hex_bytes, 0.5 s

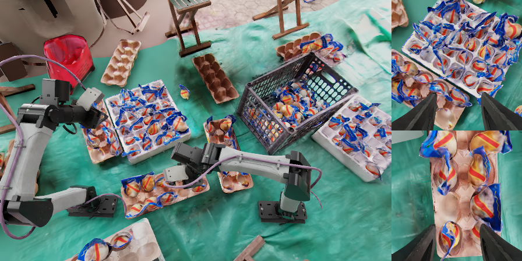R -28 812 214, -37 92 -11, -29 -1 96, 46. L -344 674 425, 31 80 51, 85 0 -52, 46. Camera 966, 2 88 47, 100 -2 0

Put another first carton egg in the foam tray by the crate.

9117F290B88A7FB6EE7B3800800800800800800795
